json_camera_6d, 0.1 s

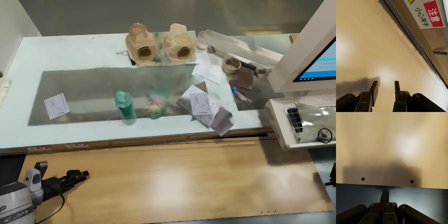R 742 331 837, -15 52 84, -10 -85 51, 0. L -369 282 801, 56 -5 83, 55 -73 -41, 31. Camera 893, 3 -51 -86
{"right": {"position": [0.742, 0.331, 0.837], "rotation": [-0.984, 0.009, -0.180, -0.101, -0.853, 0.513], "gripper": 0.000}, "left": {"position": [-0.369, 0.282, 0.801], "rotation": [-0.621, -0.685, 0.381, 0.547, -0.727, -0.415], "gripper": 0.031}}

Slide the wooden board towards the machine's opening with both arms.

{"right": {"position": [0.738, 0.330, 0.840], "rotation": [-0.986, 0.019, -0.164, -0.100, -0.858, 0.503], "gripper": 0.000}, "left": {"position": [-0.370, 0.285, 0.807], "rotation": [-0.626, -0.680, 0.381, 0.537, -0.730, -0.422], "gripper": 0.031}}
